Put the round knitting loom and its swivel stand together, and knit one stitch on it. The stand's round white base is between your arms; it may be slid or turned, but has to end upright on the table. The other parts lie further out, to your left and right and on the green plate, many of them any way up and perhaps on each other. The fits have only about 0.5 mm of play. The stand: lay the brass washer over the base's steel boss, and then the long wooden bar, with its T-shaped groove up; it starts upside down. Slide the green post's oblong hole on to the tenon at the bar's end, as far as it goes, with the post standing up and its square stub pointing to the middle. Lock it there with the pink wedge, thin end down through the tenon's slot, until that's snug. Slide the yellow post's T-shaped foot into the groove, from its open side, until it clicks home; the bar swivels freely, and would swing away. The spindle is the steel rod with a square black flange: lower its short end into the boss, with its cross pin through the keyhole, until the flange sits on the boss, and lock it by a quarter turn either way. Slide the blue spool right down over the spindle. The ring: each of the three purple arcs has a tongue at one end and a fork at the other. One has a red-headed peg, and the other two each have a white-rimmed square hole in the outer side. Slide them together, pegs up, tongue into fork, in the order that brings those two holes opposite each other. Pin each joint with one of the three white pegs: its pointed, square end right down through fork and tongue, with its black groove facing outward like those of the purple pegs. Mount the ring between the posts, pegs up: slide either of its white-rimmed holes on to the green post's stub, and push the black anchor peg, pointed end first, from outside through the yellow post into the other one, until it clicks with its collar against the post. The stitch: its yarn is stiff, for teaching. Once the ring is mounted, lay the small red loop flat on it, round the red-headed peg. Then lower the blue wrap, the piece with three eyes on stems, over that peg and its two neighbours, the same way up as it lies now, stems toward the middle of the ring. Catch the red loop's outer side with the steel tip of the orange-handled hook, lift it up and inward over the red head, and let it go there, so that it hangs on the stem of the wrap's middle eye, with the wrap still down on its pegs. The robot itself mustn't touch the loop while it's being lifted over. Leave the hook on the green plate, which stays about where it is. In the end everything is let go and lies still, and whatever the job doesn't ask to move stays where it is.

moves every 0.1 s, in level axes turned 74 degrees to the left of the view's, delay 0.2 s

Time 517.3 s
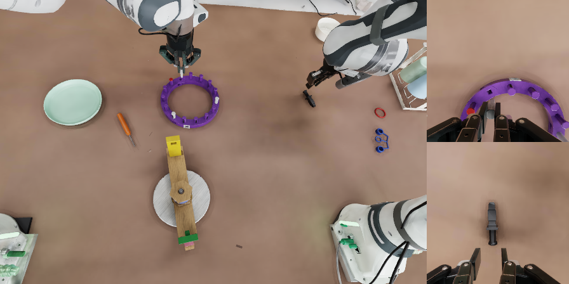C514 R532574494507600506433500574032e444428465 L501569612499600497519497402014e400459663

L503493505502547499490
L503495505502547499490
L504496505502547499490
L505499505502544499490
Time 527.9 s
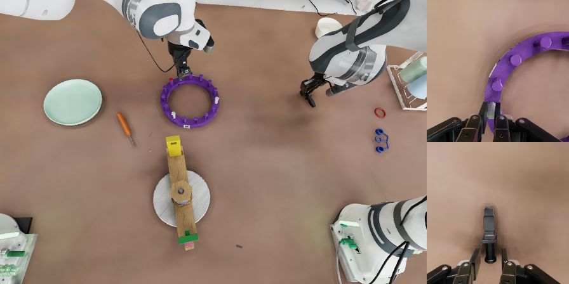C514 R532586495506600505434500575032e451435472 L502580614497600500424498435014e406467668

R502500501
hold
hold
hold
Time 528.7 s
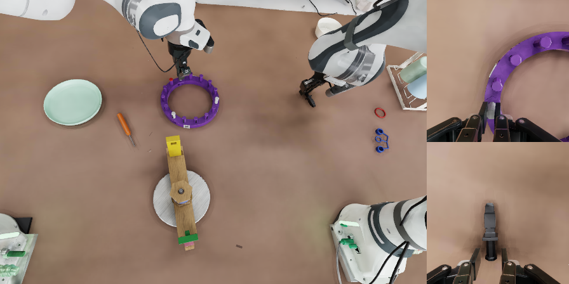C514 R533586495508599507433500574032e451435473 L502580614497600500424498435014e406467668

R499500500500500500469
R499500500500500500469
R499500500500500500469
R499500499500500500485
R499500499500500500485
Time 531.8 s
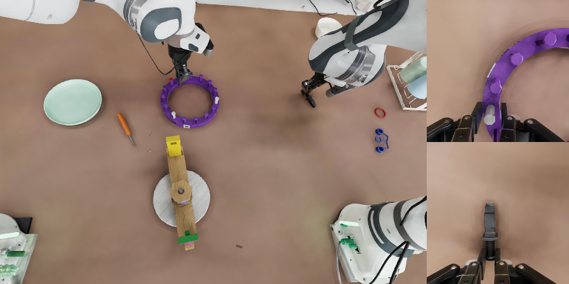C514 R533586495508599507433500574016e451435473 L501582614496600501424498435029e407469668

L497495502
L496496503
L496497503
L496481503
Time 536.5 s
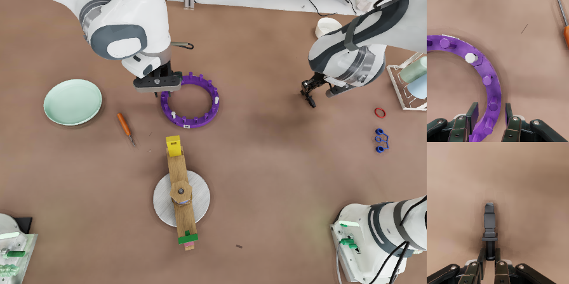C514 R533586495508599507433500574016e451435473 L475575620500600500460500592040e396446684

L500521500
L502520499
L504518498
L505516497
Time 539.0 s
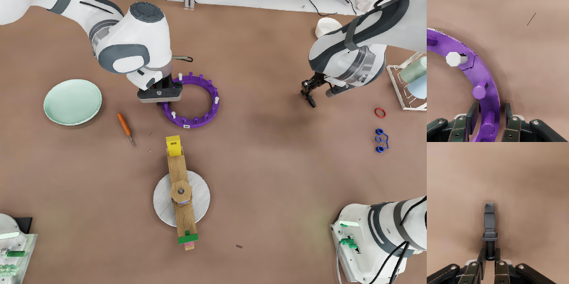C514 R533586495508599507433500574016e451435472 L475587620501600500460500591032e400452683

L499500500500501501475
L499499500500501501475
hold
hold
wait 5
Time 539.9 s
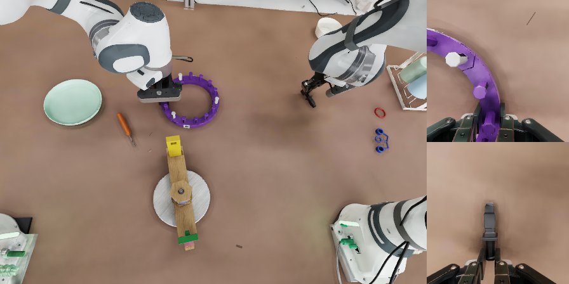C514 R533586495508599507433500574016e451435472 L475587620501600501460500592025e400452683

hold
hold
hold
hold
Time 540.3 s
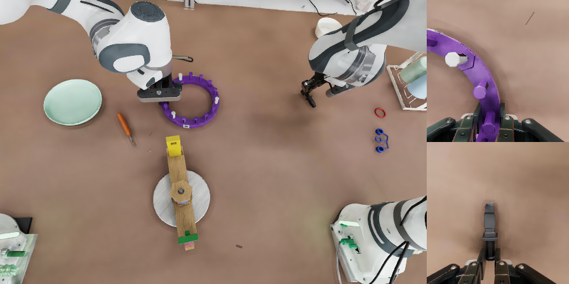C514 R533586495508599507433500574016e451435472 L475587621500600501461499592025e400453683

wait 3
R500485500 L499484499
R500470500 L499467499
R497459504500487500490 L493448498
R492454508501474501490 L488431498500498499490
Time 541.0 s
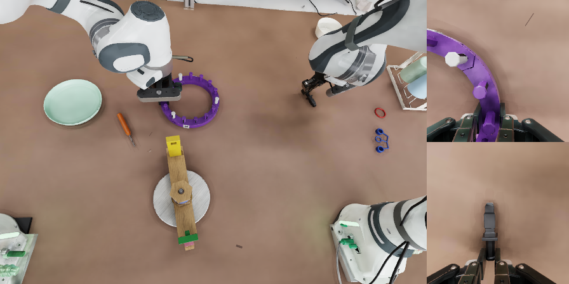C514 R533585495508599506433501574016e451435472 L474587620500600501461499592025e401453683

R486457513501463502490 L480421498501497497490
R482462515501456502490 L472417500502497496490
R480468518501453502490 L462420501503497496490
R480473521500452502490 L456424503503496497490
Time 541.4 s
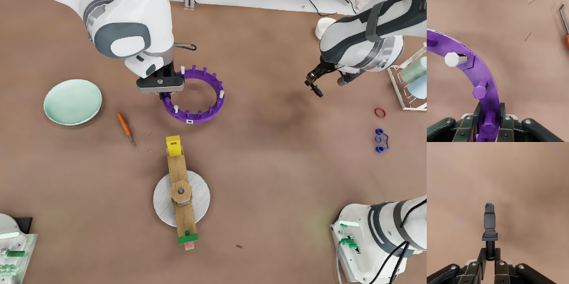C514 R534572498507600507417502556016e445429465 L472572616497600498460500591025e395446685

R481477525500452501490 L452430503503496497490
R482480529500452501490 L451434504503495496490
R483482532499451500490 L449440504503494496490
R483484532499451500490 L447443503503493495490
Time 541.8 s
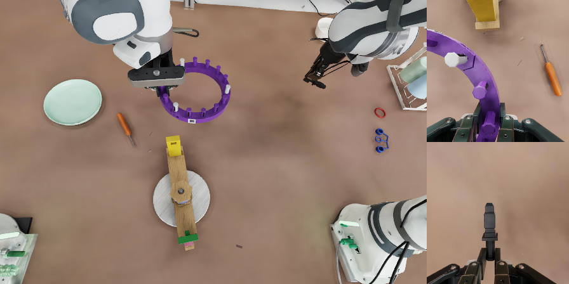C514 R529564504501600509401500512016e442425459 L460551612496600498458500591025e380433684

R483485533499451500490 L445448503504493494490
R483486533499451501490 L444452503504492494490
R483487534499451500490 L442457503504491493490
R483489535499451500490 L442461502504491493490
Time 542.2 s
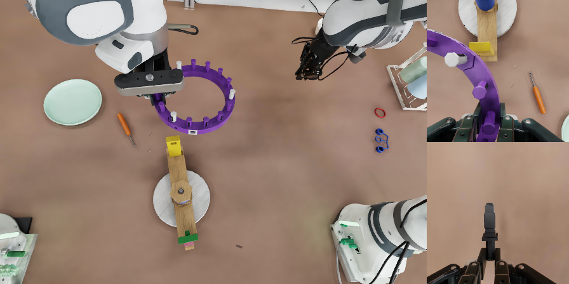C514 R523559514497600508407500464016e440425459 L443536607494600497454500589025e361424679

R483491536499451500490 L441468501504491492490
R482493537499451500490 L440473498503490492490
R483495537498451500490 L439482496502489491490
R484498538498451499490 L440487496501488491490e417510503
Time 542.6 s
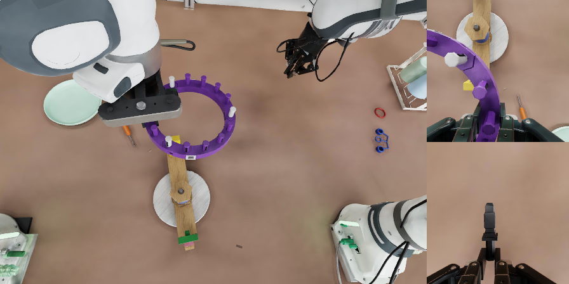C514 R517555525494600506435501424016e439425460 L423528603492600500450496586025e338421672

R484500539498451499490 L442497496501487491490e426512509
R485502539498451499490 L444503496500487492490
R484503539498451499490 L451512496498488493490
R485503540497451500490 L458519495497489492490
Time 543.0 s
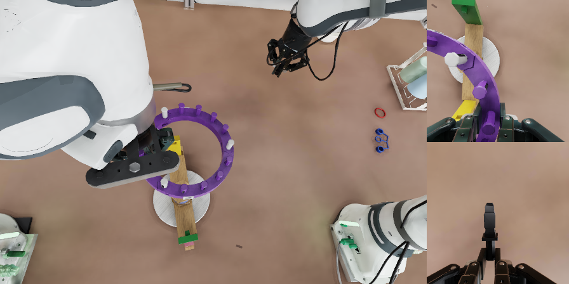C514 R511552534493600503472501404016e438426462 L404529599494600503446494584025e321422670

R484504540498451500490 L477522498497490491490
R484504541498451500490 L492522500497491491490
R484505541498451499490 L505511502497492492490
R483505541498451499490 L513500501496492493490
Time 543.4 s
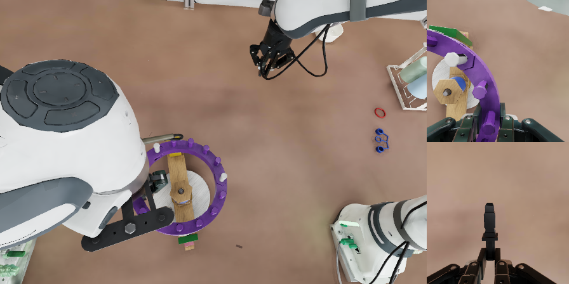C514 R505550545494600499521501402016e438427467 L385537596493600504442493581025e312424672

R488506530498465500490e509511517 L516492499496493493490
R495507519498479501490e509509512 L516489497495493493490
R501507508498489501490 L516488497496493494490
R505507502499494501490 L515488498496493494490
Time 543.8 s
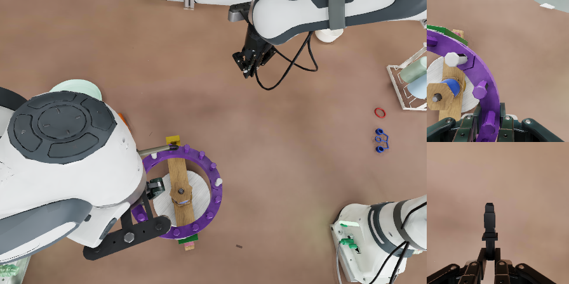C514 R499549556497600497562499421016e438429472 L383543597495600505441493580025e311424672

R505506501499496502490 L513489500497495495490
R502506503499496502490 L510491502498497496490
R501506504499497501490 L505493503499498496490
R501505504 L501497502
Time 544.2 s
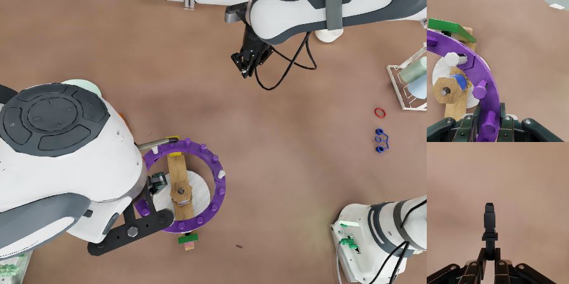C514 R499550557497600496567499426016e439430472 L386541596497600501437497578025e310425672

R500503503 L498500502
L497501501
L498502500
R500498499 L499502499
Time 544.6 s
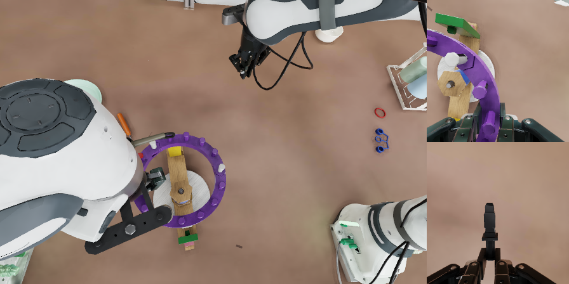C514 R499551558497600495569499427016e440431474 L387539596501600501436500577025e307425673

R500498498
R500499498
R499499498
R499499498
R499499499
R499499499
R499499499
R499499499
R499499499
R492498510500486500490
R485498521500472500490
R479497532501461500490
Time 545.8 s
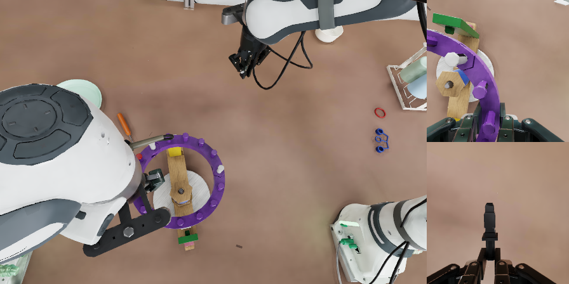C514 R500551558497600495569499427016e441431474 L387540597501600501436500577025e306426673

R477498539501457500490
R478500541500455500490
R480504542500455499490
R481506542500454500490
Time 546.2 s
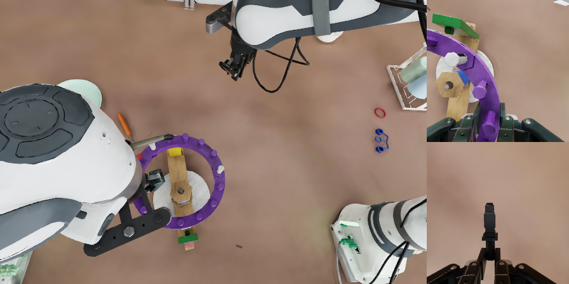C514 R493549566499600495591499459016e439432475 L386540597501600501436500577025e307425673

R481507542500454500490 L500498499
R481507542500454500490 L501498499
R480507542500454500490
R479507541500454500490
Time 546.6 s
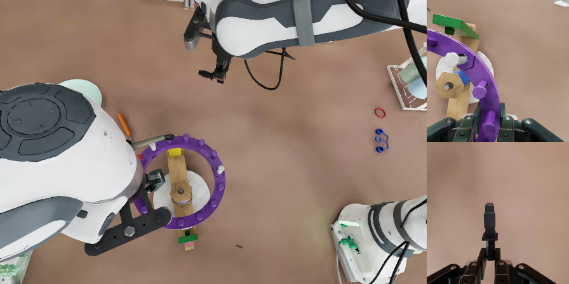C514 R486548576502600496600498507016e439434479 L386540596500600501436500577025e308425673

R478507541500454500490
R478507540500454500490
R477507539500454501490
R477507538500454501490
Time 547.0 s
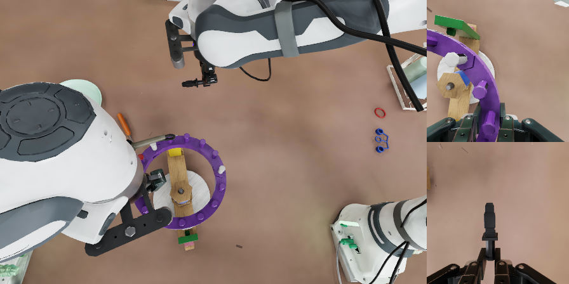C514 R479549586504600498585498553016e439437483 L387540596500600500436500577025e308425673

R476508537500454501490
R476508535500454501490
R475508533500454502490
R475508530500455502490
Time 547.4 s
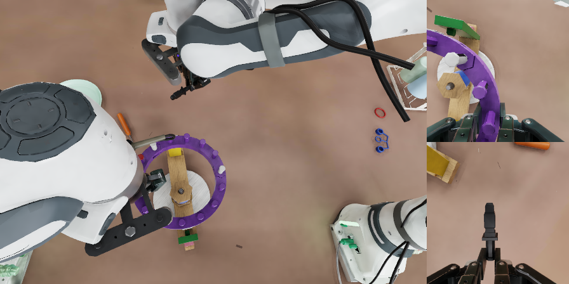C514 R471549595505600500549497587016e440439487 L387540596500600500436500577025e308425673

R475508528500455502490
R474508524500455502490
R473508520500454502490e512514509
R473508514500457502490e512510505
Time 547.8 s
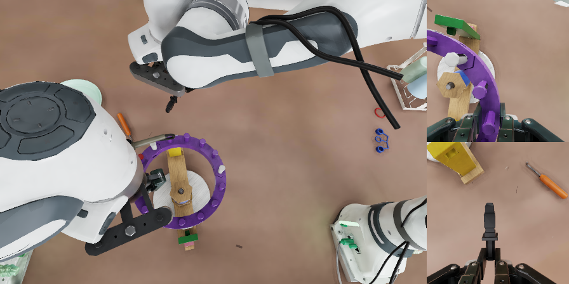C514 R463549602504600502503498600016e440442489 L387540596500600500436500577025e308425673

R474507509500461503490
R473507501500473503490
R471507493500484502490
R478508492500493501490
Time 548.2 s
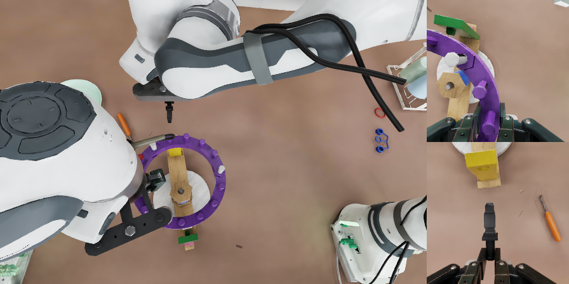C514 R456549606502600503464498593016e442443490 L387540596500600501436500577025e308425673

R485506493500496501490
R493504496
R497502498
R498502498
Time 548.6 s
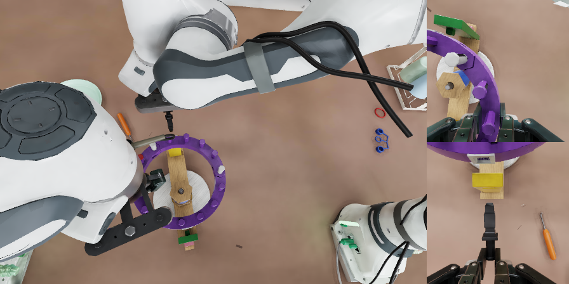C514 R450551605500600502452499588016e442443490 L386540596500600501436500577025e308425673

R498502498
R498502498
R498501499
R498500499
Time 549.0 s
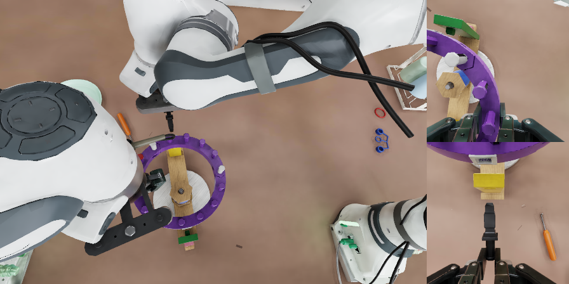C514 R450551604500600502451498587016e442443489 L387540596500600501436500577025e308425673

hold
hold
hold
hold
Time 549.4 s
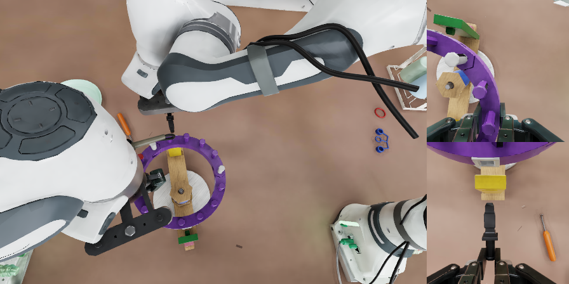C514 R449551604500600503451498587016e442442489 L387540596500600501436499577025e308425673

hold
L499503501498500500490
L500507501496500499490
L500509501496500499490
L499511501496500499490
L498511500497500500490
L497511499497501500490
L497511497496501500490
